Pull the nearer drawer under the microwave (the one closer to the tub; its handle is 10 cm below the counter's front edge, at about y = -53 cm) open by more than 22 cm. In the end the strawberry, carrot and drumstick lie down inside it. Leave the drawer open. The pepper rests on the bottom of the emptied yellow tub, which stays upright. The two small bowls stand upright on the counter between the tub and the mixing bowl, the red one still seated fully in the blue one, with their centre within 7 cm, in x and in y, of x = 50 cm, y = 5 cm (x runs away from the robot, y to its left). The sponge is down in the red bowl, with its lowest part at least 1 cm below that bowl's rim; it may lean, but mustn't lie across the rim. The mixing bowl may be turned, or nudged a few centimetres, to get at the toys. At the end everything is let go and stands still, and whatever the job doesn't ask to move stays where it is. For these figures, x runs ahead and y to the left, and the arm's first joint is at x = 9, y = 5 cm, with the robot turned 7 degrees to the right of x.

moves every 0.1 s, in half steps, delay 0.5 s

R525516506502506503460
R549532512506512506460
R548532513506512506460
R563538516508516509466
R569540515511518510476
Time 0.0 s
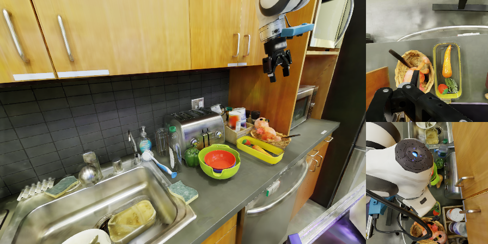C521 R601521412526596491414519452086e633445310

R580546517512520512486
R567538511511516510500
R569538510512516509500
R570540512512516509500
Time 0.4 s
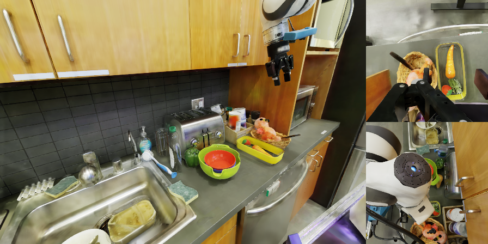C521 R606524414524597490412517456057e634445310

R578544514513518511500
R567536511512516509500
R569538510512516509500
R570540512512516509500
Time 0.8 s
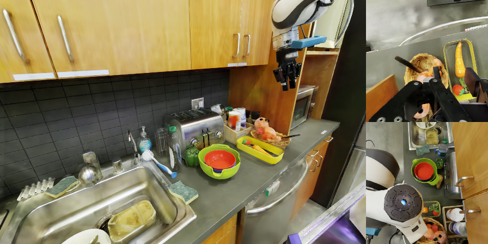C521 R616531417519598490407514465038e635445309

R578544514512516509500
R567536511510514508500
R569538515510514508500
R571542518511514510500
